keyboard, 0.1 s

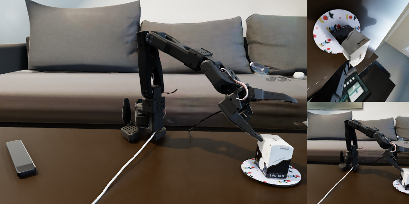R 203 159 440, 55 73 -39, 80 -59 2, 78. Camera 240, 0 24 97, 100 0 0

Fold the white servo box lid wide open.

> a1 r4 k2 l3 z2
